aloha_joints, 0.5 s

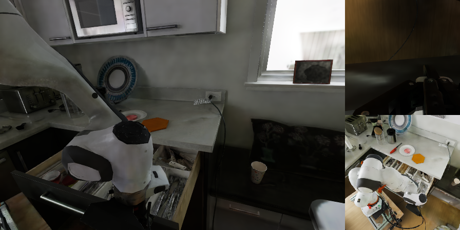R joints -58 7 8 -148 14 146 -77, 265 -291 -34, -1 23 -97, -23 95 22, 1. Camera 75 -598 448, 75 53 -38, 56 -83 -6
[-1.014, 0.131, 0.131, -2.588, 0.247, 2.543, -1.342, 0.01]

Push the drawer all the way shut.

[-1.016, 0.260, 0.137, -2.558, 0.273, 2.656, -1.375, 0.00]
